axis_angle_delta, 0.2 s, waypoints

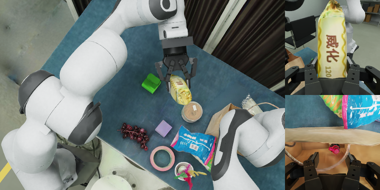R 516 -250 228, -2 11 -99, -16 98 11, 52. L 472 20 378, -68 -63 -37, -69 73 0, 48. Camera 202 -32 1377, 18 13 -98, 59 -81 0

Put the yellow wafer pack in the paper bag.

right position: 0.4 -1.2 7.5; rotation: -0.98 -0.19 -0.06 4.7; gripper: 5.1
left position: 0.0 0.0 0.0; rotation: 0.30 0.68 -0.66 0.1
